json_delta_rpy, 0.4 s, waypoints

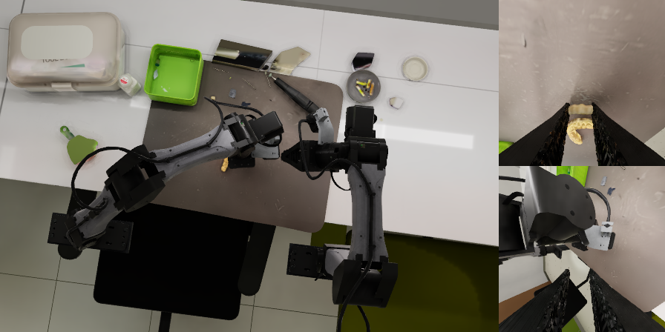R 233 -167 202, 0 76 -65, 18 -64 -75, 29. L 255 -49 23, -1 1 -100, -98 -19 0, 33. Camera 49 -103 1337, 13 2 -99, 13 -99 0

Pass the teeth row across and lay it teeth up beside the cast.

{"right": {"position": {"x": -0.2, "y": -0.1, "z": -0.1}, "rotation": {"roll": 0.0, "pitch": 0.1, "yaw": 0.0}, "grip": 0.32}, "left": {"position": {"x": 1.2, "y": -1.4, "z": -12.5}, "rotation": {"roll": 0.1, "pitch": 0.1, "yaw": -0.2}, "grip": 0.00}}
